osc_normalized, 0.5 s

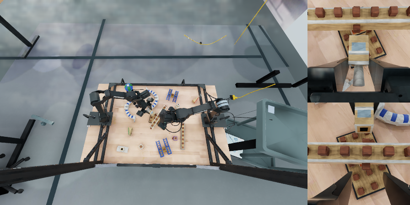R -10 -48 124, 27 42 -87, 84 -54 0, 37. L 56 60 86, -34 -54 -77, -84 54 -2, 31. Camera -290 22 1046, 41 1 -91, 2 -100 0

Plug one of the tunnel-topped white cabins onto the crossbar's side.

[0.000, 0.000, 0.000, 0.000, 0.000, 0.000, 0.07, 0.013, -0.017, -0.028, 0.013, 0.022, 0.027, 1.00]
